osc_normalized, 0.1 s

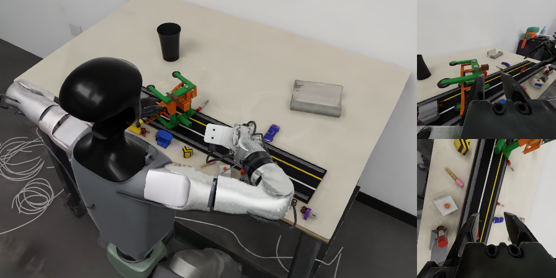R 316 -95 96, 51 45 -73, 71 26 65, 43. L 268 134 146, 86 -49 -11, -49 -87 0, 29. Camera -354 -464 923, 56 39 -73, 57 -82 0

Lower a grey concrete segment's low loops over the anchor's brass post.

[-0.019, -0.085, -0.012, -0.048, 0.092, -0.048, -0.01, 0.003, -0.029, 0.054, 0.012, 0.045, -0.104, 0.33]
